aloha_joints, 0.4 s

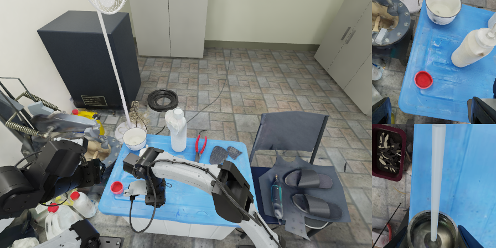R joints 67 129 115 -78 -5 -30, 153 92 74, -10 0 -99, 99 12 -10, 39. L joints -35 42 70 -81 -23 -38, 158 277 278, 68 0 -73, 14 -98 13, 67. Camera -126 -17 791, 69 2 -72, 5 -100 2
[-0.613, 0.728, 1.225, -1.418, -0.399, -0.669, 0.68, 1.170, 2.259, 2.008, -1.362, -0.093, -0.525, 0.40]

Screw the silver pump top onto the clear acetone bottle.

[-1.206, 0.768, 1.056, -1.380, -0.896, -1.457, 0.68, 0.993, 2.111, 1.838, -1.326, -0.239, -0.303, 0.00]
